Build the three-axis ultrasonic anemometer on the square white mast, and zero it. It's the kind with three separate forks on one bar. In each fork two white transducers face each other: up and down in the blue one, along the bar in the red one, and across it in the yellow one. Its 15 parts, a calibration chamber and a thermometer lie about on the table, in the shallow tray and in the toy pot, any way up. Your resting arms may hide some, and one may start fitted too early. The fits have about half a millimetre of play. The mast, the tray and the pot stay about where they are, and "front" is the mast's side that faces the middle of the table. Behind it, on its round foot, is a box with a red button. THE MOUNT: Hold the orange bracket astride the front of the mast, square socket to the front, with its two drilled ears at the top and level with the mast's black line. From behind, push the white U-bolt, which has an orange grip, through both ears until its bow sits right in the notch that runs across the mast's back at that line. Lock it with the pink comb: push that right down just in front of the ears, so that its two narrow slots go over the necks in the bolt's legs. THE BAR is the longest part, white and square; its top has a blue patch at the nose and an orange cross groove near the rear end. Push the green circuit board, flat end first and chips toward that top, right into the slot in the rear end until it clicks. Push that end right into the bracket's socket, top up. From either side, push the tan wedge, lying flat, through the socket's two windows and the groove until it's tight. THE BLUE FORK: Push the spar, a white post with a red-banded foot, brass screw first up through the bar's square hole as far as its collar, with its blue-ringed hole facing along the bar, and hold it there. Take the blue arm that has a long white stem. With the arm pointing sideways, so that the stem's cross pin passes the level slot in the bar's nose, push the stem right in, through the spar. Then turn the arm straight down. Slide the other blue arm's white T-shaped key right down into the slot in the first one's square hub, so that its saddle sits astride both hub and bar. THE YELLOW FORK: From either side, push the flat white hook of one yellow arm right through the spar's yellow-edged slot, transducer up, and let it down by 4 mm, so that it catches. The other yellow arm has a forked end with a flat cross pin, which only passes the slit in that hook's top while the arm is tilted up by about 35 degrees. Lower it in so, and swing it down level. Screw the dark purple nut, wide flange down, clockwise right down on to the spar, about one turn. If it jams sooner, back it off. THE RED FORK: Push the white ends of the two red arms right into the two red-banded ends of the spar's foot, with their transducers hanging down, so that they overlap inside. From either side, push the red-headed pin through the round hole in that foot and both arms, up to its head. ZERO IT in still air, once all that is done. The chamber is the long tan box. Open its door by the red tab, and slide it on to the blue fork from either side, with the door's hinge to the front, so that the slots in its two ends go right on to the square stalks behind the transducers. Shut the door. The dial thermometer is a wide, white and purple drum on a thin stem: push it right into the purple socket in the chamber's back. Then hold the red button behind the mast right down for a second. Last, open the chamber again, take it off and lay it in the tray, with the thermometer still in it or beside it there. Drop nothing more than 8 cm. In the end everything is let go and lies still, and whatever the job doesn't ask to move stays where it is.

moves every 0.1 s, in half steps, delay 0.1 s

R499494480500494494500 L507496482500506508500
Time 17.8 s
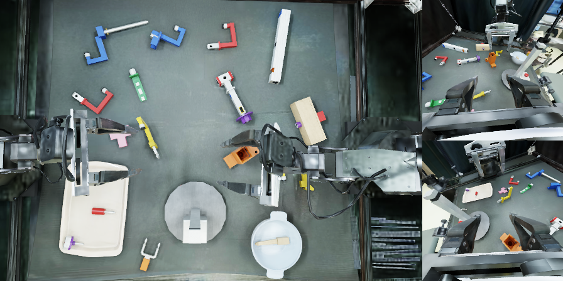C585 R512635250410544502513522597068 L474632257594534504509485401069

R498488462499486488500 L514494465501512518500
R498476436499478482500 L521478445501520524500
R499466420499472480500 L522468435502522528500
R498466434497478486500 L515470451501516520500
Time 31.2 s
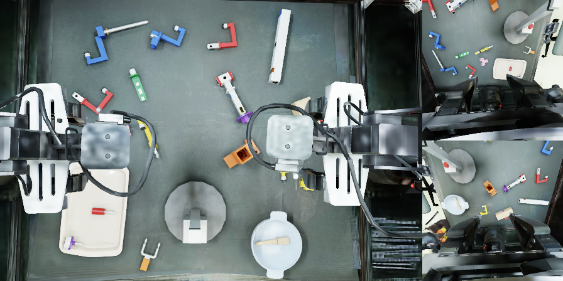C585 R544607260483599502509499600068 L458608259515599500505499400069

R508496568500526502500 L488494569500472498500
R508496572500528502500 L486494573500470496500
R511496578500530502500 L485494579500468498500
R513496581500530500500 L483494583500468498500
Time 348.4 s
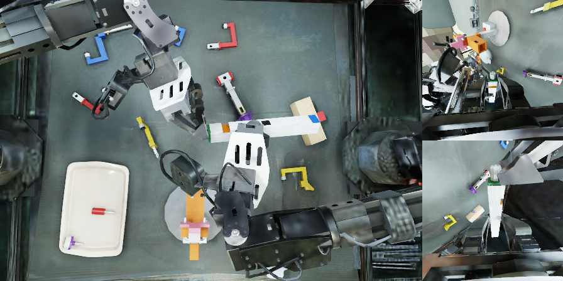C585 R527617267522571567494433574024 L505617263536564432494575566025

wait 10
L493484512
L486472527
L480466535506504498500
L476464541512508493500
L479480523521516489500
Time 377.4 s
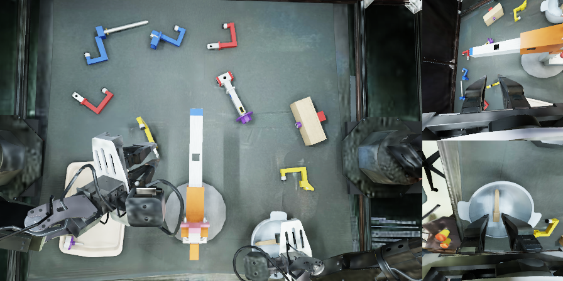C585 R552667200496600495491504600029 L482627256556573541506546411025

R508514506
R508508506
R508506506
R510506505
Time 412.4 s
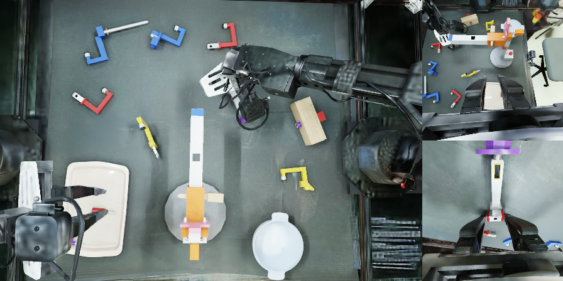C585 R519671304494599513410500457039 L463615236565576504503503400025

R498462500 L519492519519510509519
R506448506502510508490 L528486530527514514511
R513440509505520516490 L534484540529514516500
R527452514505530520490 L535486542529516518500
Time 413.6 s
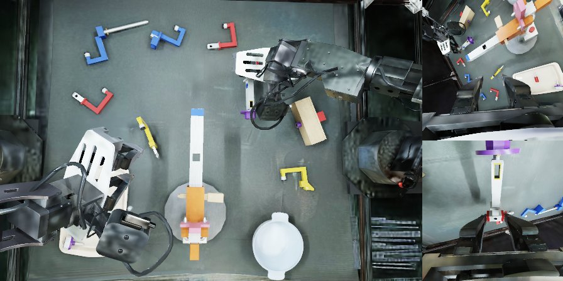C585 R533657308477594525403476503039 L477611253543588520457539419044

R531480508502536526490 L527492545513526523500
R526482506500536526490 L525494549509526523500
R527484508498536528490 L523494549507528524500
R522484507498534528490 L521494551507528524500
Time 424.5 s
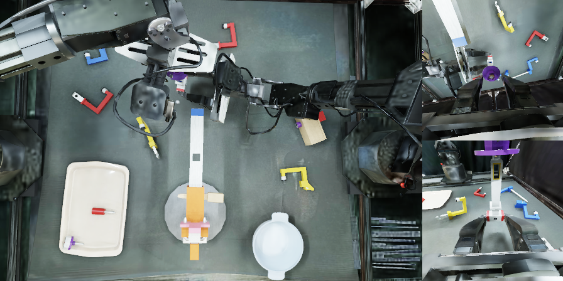C585 R492657297406527519520499598039 L491627298501600501402501522037

L502496498500500500470
L502496500500500498477
L500500500500500500478
L502496500502500500478
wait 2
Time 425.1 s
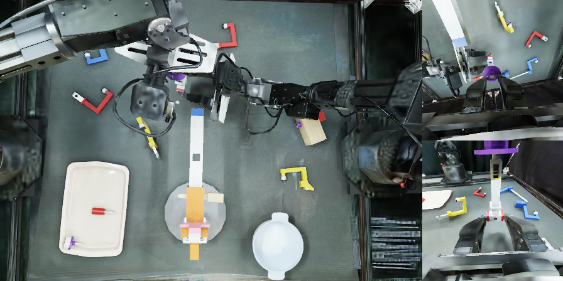C585 R491657297406527519520499598039 L491627297501600501402501522023

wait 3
L500500500500500496490
L502502500500500494490
L500502502498454494490
L498502502496406494490
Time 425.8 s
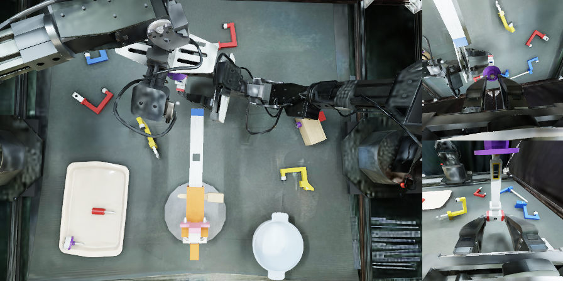C585 R491656297406527520520499598039 L492627297502600501401502517023

L496500502494380494490
L498500502494378496490
L498500502496424498490
R500504498 L498502502498470500490
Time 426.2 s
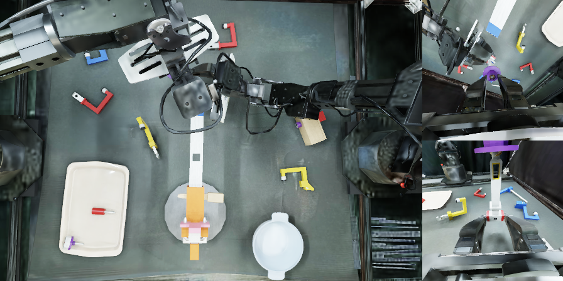C585 R491656297406527520520499598039 L491626297504600501413504450023

R502504500 L500504502498448500490
R502504500 L500504502496404498490
R502504500 L500508502494380498490
R502504500 L502506504494378496490
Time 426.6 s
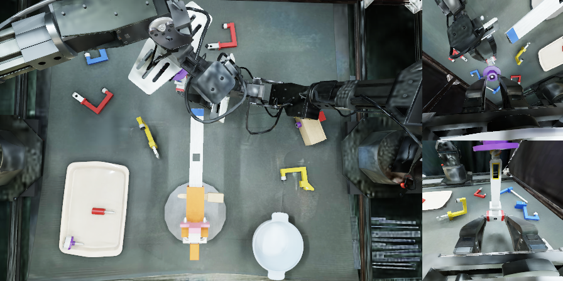C585 R491656297406527519520499598039 L491626297504600502444504417023

L500508504496424500490
L500506502498470500490
R502504500 L500506504496448500490
L500506504494404498490
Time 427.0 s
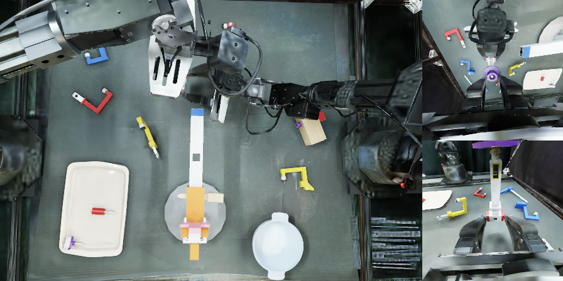C585 R491656297406527519520499598039 L491625296504600502488502401023

L500506504494380496490
L500510506494376498490
L504510506496422498490
L502510504498468502490
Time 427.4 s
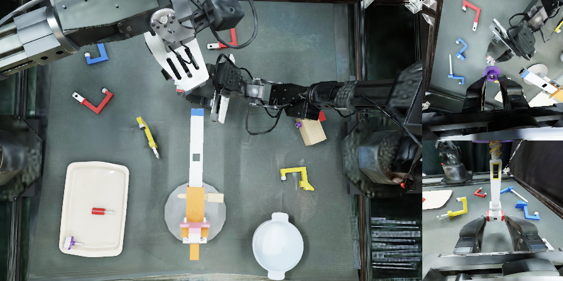C585 R491656297406527519520499598039 L491625295504600502554499416023

L502510504496448500490
L502510506494406498490
L500512506494380498490
L500512506494376498490
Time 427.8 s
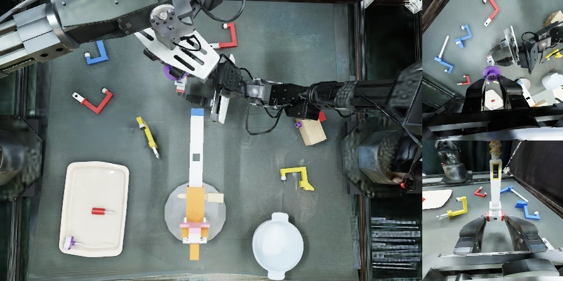C585 R491657297406527519520499598039 L491625295504600502586497448023

L498510506496422500490
L500508504498470500490
R498496500 L498506504496448500490
L498508504496406498490
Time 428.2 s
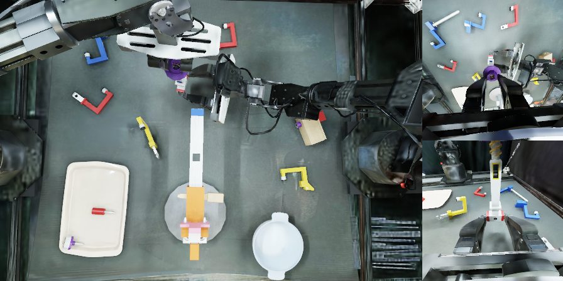C585 R492657297406528519520499598039 L492625295504600502600496494023

L496508504494380498490
R498496500 L496506502494376498490
L496504504496422498490
R498496500 L498502504498470500490
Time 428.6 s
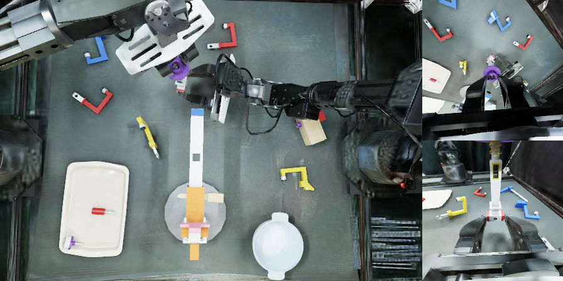C585 R492657297406527519520499598039 L492625296504600501580496559023

L496502504498448500490
L496504504496406498490
L496504504494380498490
L496504502494378496490
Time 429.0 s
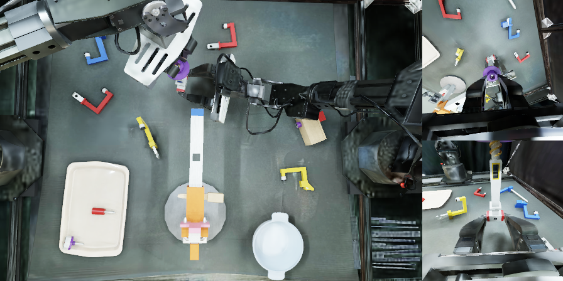C585 R492657297406527519520499598039 L493625296504600501546498589023

L496504502496424498490
L496502502500470500490
L494502502
L496502502
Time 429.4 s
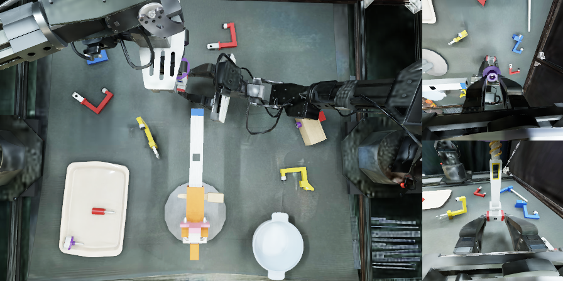C585 R492657297406528520520499598039 L493625297504600501504499600023

L496502502
L496502502
L496502502
L496502500
L496502502
L496502502
L496502502
L496502502
L496502502
L496502502
L496504502
L496502502
L496504502
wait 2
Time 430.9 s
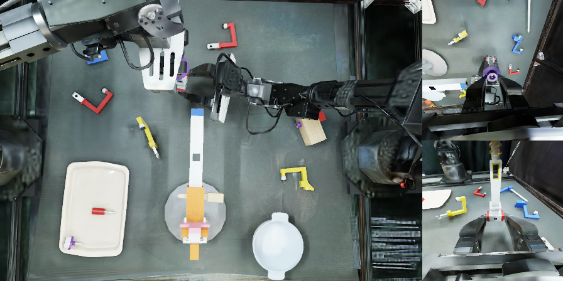C585 R492657297406528520520499598039 L492625297504600501504499600023

hold
L498484500
L496466500
L481452513500514500490
R500504498 L467448526500524500490
R502506500 L446472537500532502490
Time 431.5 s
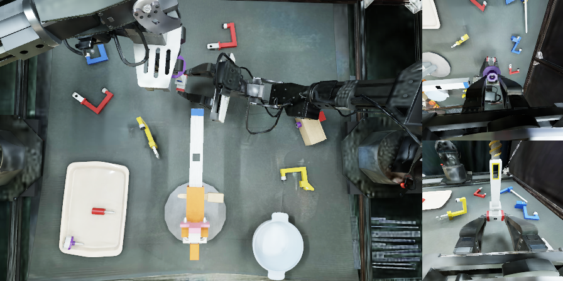C585 R491656297406527519520499598039 L490620297502600501510499600023

R502504500 L434498540500534502490
R500504498 L453510525500522500490
R502506500 L461532514500516500490
R500504498 L462556506498518502490
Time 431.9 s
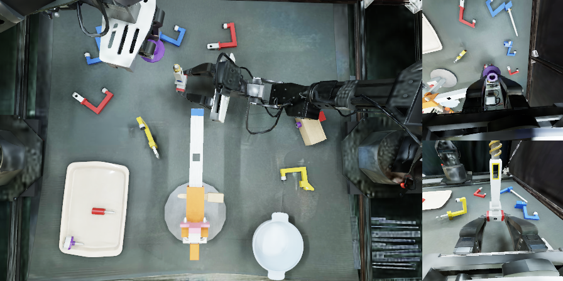C585 R491656297406527519520499598039 L481619302502600501527499596023

R502506500 L460564506498518502490
R500506498 L458570508500514502490
L460574504500514500490
R502504500 L464574502500514502490
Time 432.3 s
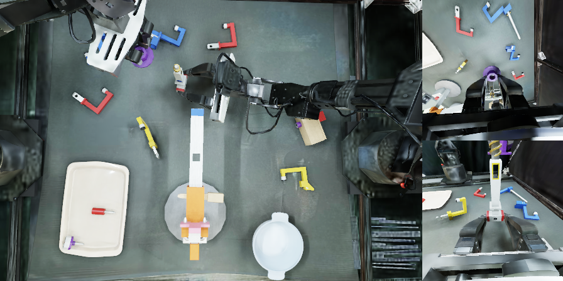C585 R491656297406527519520499598039 L474630303502600501537499593023

R502506500 L464576504498512502490
R502506500 L466578504498512502490
R500506498 L466578502498510502490
R500506498 L466578500498510500490
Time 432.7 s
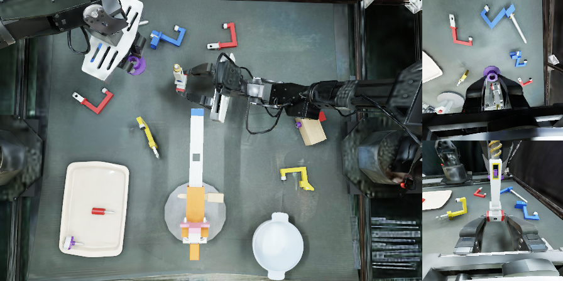C585 R491656297406527519520499598039 L468642303501600500544499590023

R502506500 L468578498500510500490
L474564500500508500490
R502506500 L478556499498506502490
R502504500 L480552499498506502490
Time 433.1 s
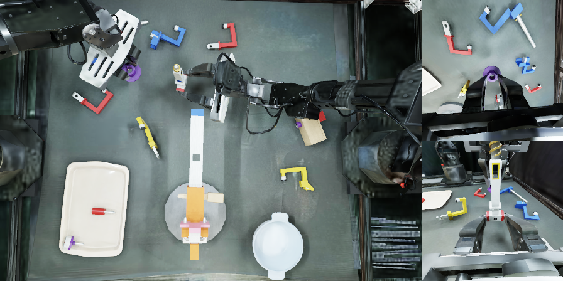C585 R491656297406527519520499598039 L464653303502600501549498587023

R502504500 L484548497
R500506498 L488548499
R502506500 L490546499
R500506498 L492544498
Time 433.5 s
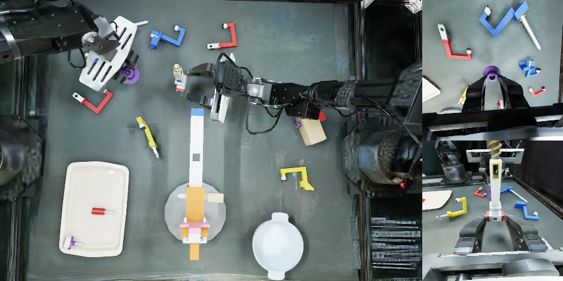C585 R491656297406527520520499598039 L462658303503600501551497586023

L492536498496502504490
R502506500 L492532498496502504490
R500506498 L494532500
L494534498
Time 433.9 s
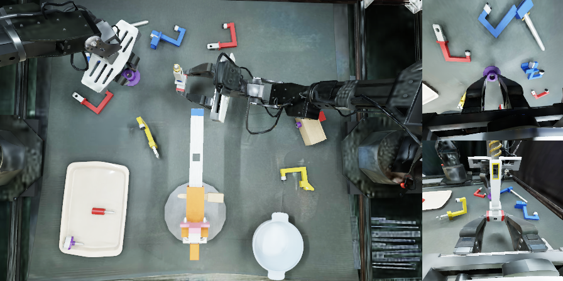C585 R491656297406527520520499598039 L462662303503600501552497586023

R502506500 L494536498496500504490
R502506500 L492534496496500504490
R502506498 L492528498
R502504500 L494522498
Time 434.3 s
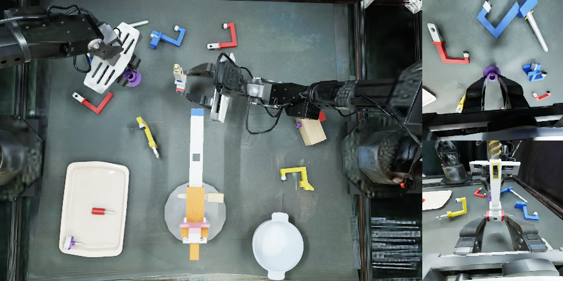C585 R491656297406527520520499598039 L462664303503600502551497586023

R502506498 L494520498496500504490
R502506500 L492518500
R502506498 L494516498
R502504500 L494516498
R500504500 L494518498496500504490
R502506500 L494516498
R502506498 L492518498496500504490
L494516498
R500504498 L494516498
R500504498 L494516498
R500504500 L492518498496500504490
L494518498496500504490
R502504500 L494516498
R500504498 L494518498496500504490
L494516500
L494516498496498504490
L494516498
L494516498
L494518496496500504490
L494516498
L494516498
L494518498
L494516498
L494516498496498504490
L494518498496500504490
L494516498
L494520498
L492524498496498504490
L492530498496500506490
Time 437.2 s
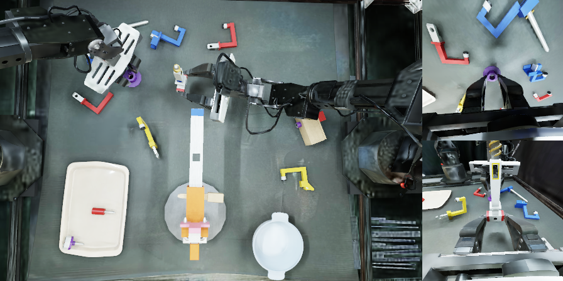C585 R491657297406527520520499598039 L462665303503600501552497586023

L494528498
L492528498498500506490
L492528498
L492530496
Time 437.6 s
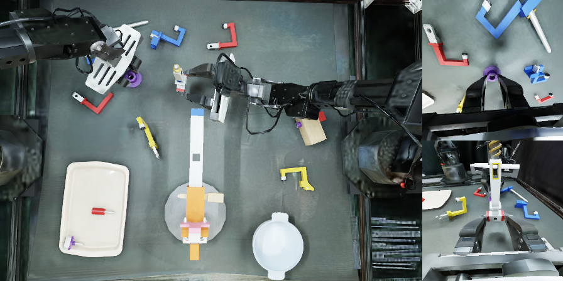C585 R491657297406527520520499598039 L462667303502600502552497585023

L492530494496500504490
L494528496
L494528496496498504490
L494524496496498504490
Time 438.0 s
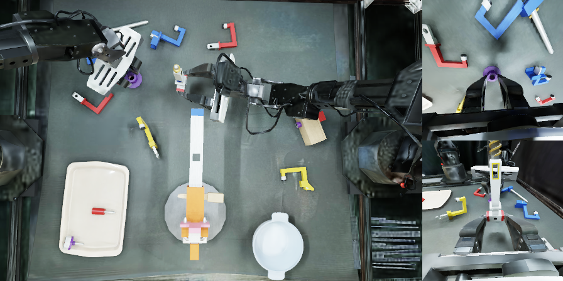C585 R491657297406527520520499598039 L461668303502600502552497585023

L494522496496500504490
L492520494496500504490
L492518494496500504490
L494518496
L494518496496500504490
L494518496496498504490
L494518496496498504490
L494516496
L494518496496500504490
L494516496
L494516496
L494518496496500504490
L494518496496498504490
L494516496
L494520496
L494522496
L494524496496500504490
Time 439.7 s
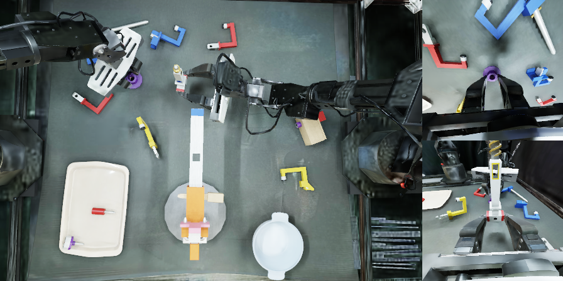C585 R491657297406527519520499598039 L461669303502600502552497585023

L492524496496500504490
L492522496496500504490
L492520496496500504490
L492520496496500504490
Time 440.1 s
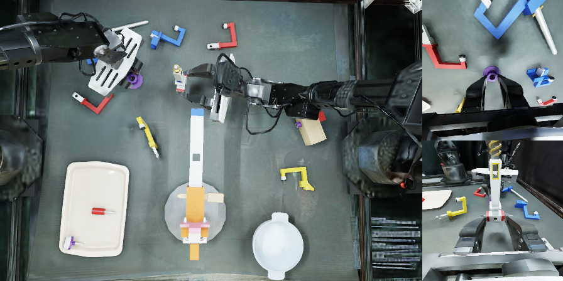C585 R491657297406527519520499598039 L461670303502600502552497585023

L492520496496500506490
L492520494496500506490
L492520496496500504490
L492520496
L492520494496500504490
L492520496496500504490
L492520496496500506490
L494518496
L494518496
L494520494
L492520496
L496510498498500502490
L500502500500498500490
L500502498500500500528
L498504498500500502528
L498502500500500502522
L500504498498500502505
L500504498
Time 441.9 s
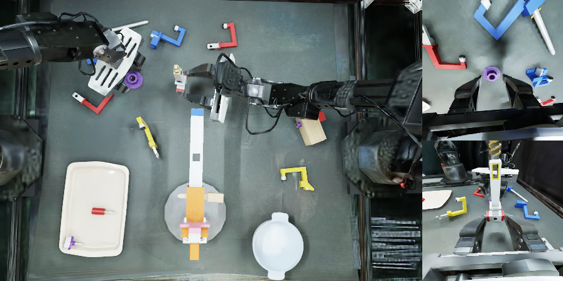C585 R491657297406527519520499598039 L461670304502600502552497586049

L500506498
L500506498
L502506500
L502504498
L502504500
L502506500
L502504500
L500506498
L502504500
L502504500
L502506500
L502504500
L502504498
L502504500
L502504500
L502504500
L502486498
L502470498
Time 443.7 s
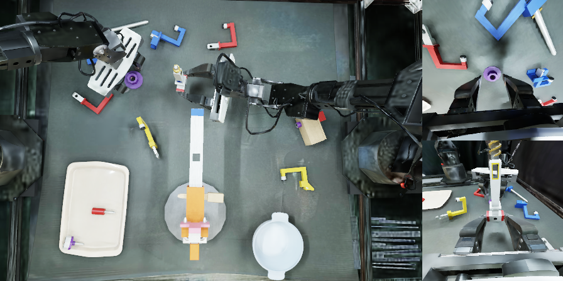C585 R491657297406527519520499598039 L461670303501600502552498586050

L498452506502506500486
L495446512502512500486
L483460525504524502492
L474476538506532502500
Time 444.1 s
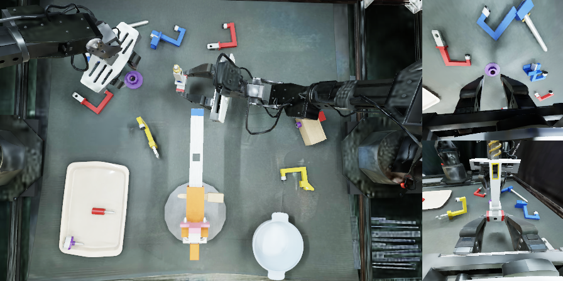C585 R491657297406527519520499598039 L460663303501600502557498582037

L467488546506536504500
L465492548506538504500
L465496546506538506500
L465496544504538506500
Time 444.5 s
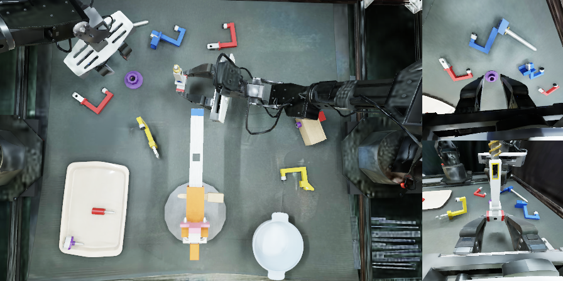C585 R491657297406527519520499598039 L454660310500600505574497567037

L462496542504538506500
L464496542504536506500
L476496531504524504500
L480498527504520504500
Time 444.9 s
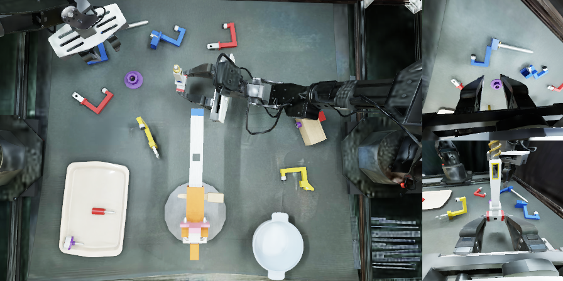C585 R491657297406527519520499598039 L448660316498600507588498548037

L481496525504522504500
L481498525502520504500
L483498523502516502500
L485498521502514502500
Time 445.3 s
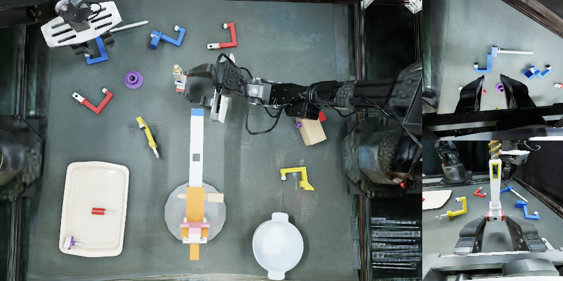C585 R491657297406527519520499598039 L445660319497600508593500536037

L487498519502514502500
L489496519504512502500
L487498517504512502500
L489498517502510502500
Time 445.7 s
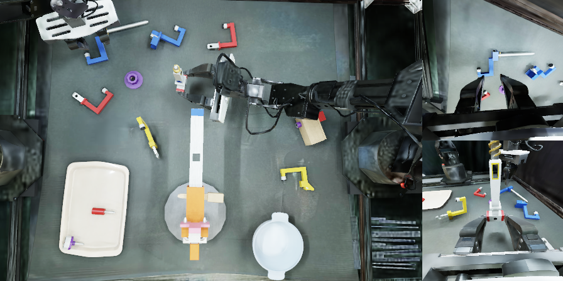C585 R491657297406527519520499598039 L442660321496599510596501528037

L491498511502506502500
L494500508
L498500506
L498502504
